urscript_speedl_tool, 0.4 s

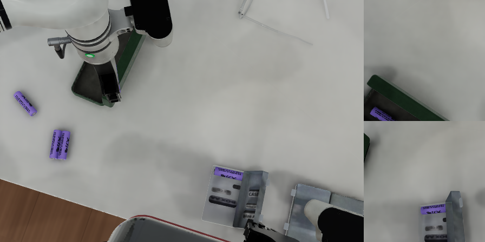R 115 959 54, -35 83 43, 87 46 -19, 9. L -110 901 284, 2 100 -2, 18 -3 -98, 49. Camera 1017, 0 97 23, 100 0 0

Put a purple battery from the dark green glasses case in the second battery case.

speedl(in_tool([0.000, 0.000, 0.000, 0.00, 0.00, 0.00]), a=5) # right
rq_move(241) # right
speedl(in_tool([0.069, 0.095, -0.007, -0.04, 0.05, -0.68]), a=5) # left
rq_move(86) # left
